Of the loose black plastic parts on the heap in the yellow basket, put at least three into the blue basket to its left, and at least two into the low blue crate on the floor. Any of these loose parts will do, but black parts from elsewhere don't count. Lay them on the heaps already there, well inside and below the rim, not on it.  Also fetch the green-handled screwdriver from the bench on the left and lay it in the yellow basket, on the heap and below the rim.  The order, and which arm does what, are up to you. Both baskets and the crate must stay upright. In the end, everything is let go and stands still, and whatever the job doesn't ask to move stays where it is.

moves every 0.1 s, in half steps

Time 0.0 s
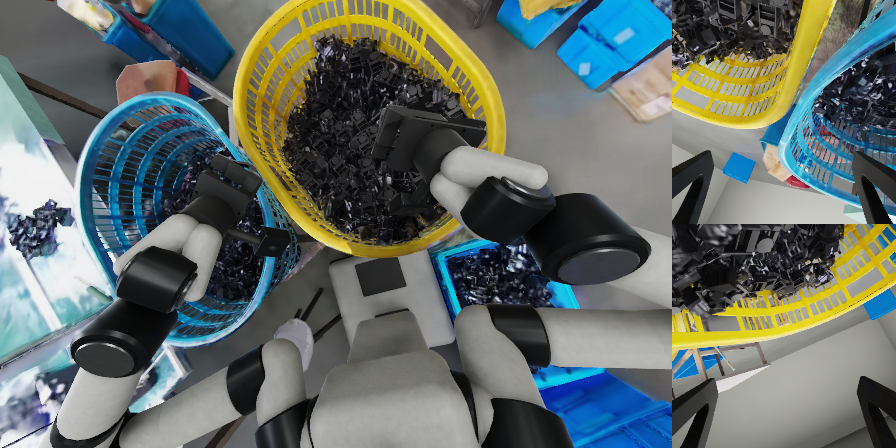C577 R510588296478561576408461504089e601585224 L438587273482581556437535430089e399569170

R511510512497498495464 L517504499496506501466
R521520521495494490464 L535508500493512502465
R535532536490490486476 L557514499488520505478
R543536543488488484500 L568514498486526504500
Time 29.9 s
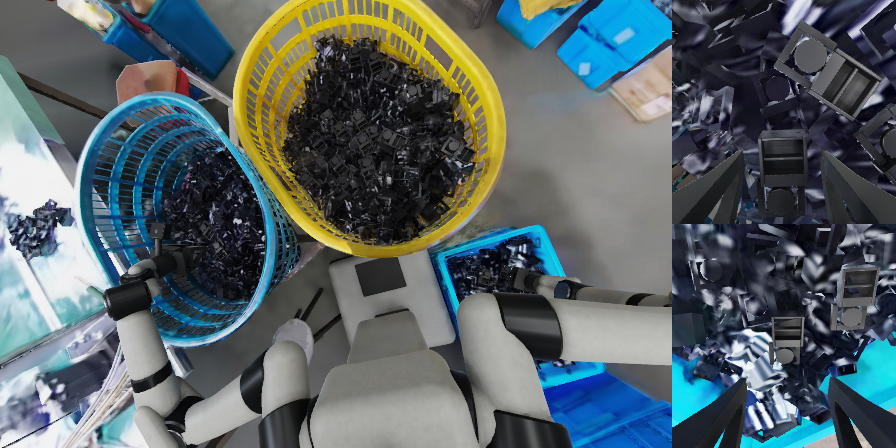C577 R614728216500600500404500527051e605595221 L362647242501594534600502492050e401602153

L513510500
L513510500
L513508500
L513510500
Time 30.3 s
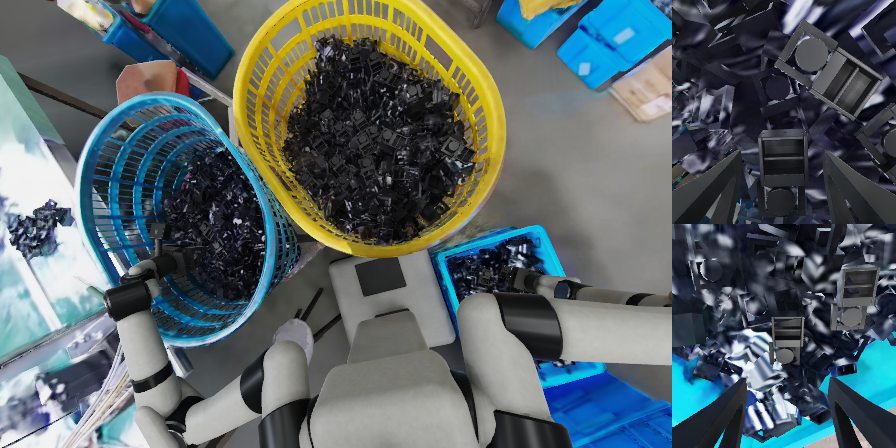C577 R614728216500600500404500527051e605595221 L362648242501594534600502492052e401602153

L513508500
L508506500
L504502499
hold
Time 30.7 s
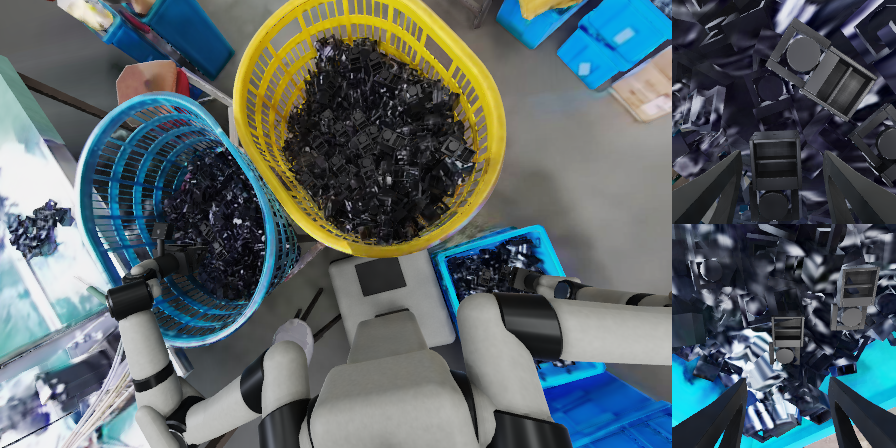C577 R614728216500600500404500527051e605595221 L363648242502594534600501492052e401602153

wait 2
L497478501
L493458502501498503500
L470430508510488507500
L453416511518480510500
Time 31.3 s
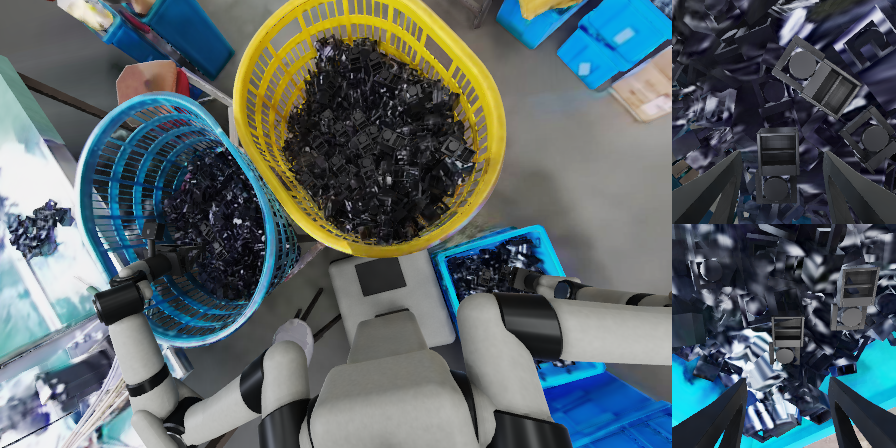C577 R614728216500600500404500527051e605595221 L362640242500593538600502495052e401602154

L431400514525472514500
L416392514530466518500
L409394510530464520500
L406400505526462518500
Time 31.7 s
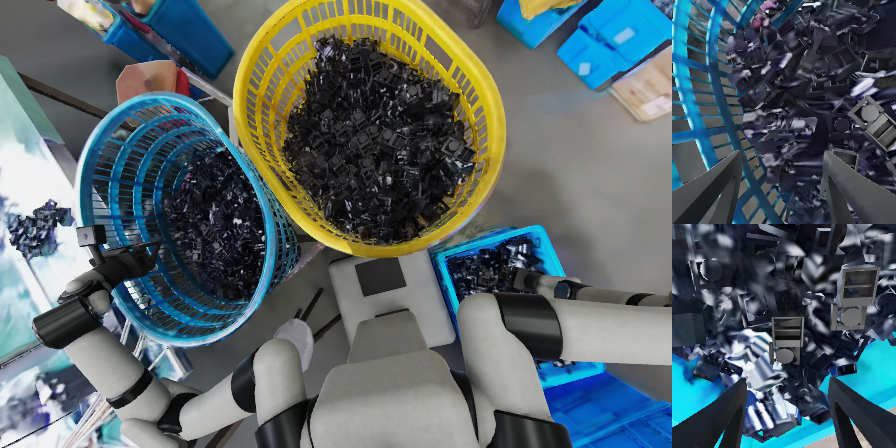C577 R614728216500600500404500527051e605595221 L345620245478583552597513519052e400601157

L399410490519458519500
L395414480517456520500
L390430464509454518500
L388446451502452513500e486460533
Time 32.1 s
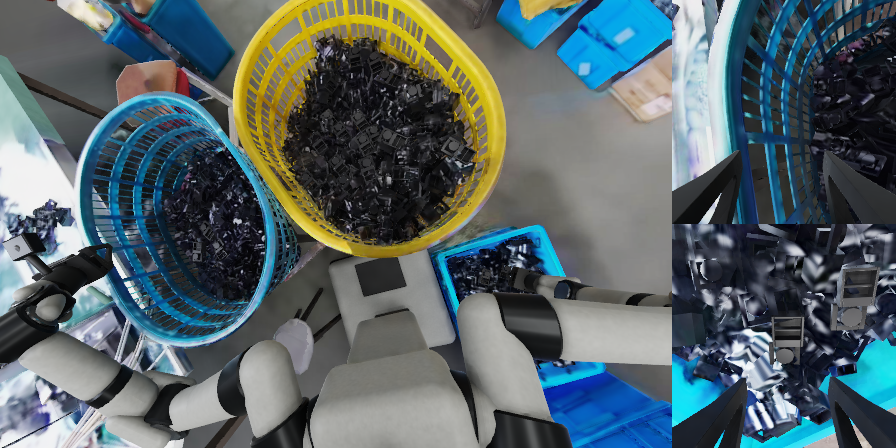C577 R614728216500600500404500527051e605595221 L324607240453575547584522549052e397597164

L387460434499448510500e486454533
L390470429496448507500
L398488425496448505500
L403498422498446506500
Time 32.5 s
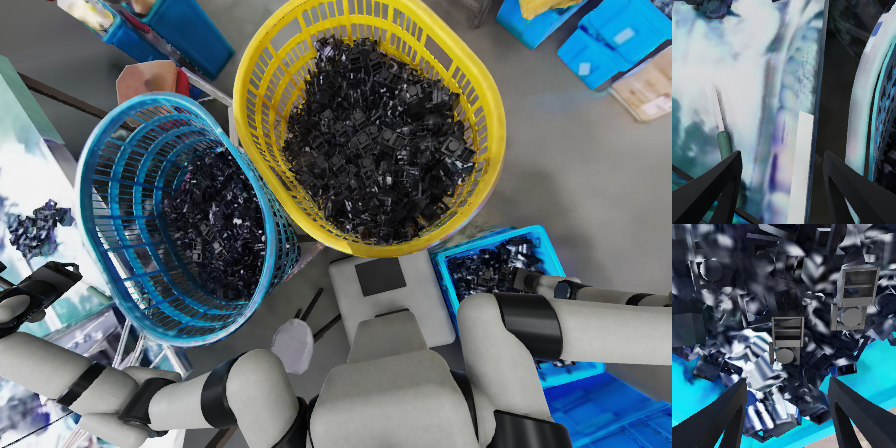C577 R614728216500600500404500527051e605595221 L303605225437574524561527575052e395591172

L417524424500444508500
L433548431501446511500
L453568448503456509500
L467586458500464506500
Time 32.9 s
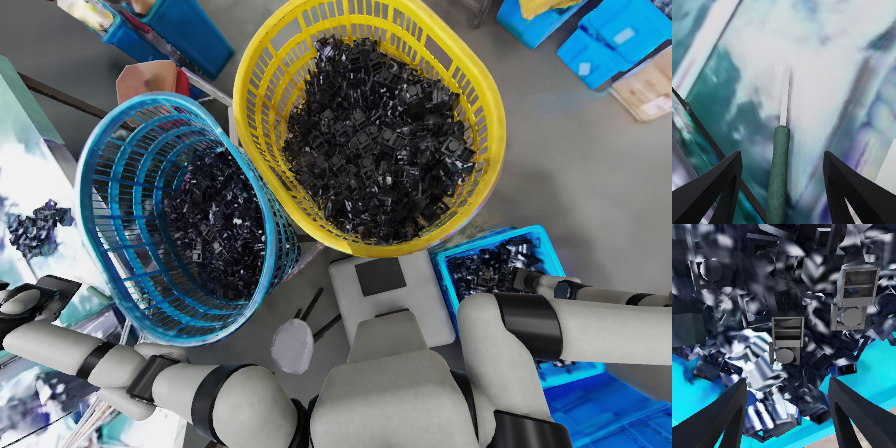C577 R614728216500600500404500527051e605595221 L290615212428569501530530591052e396593182

L476572476501478503500
L481550488499490502500e510508536
L487516496e507504525
L497506503
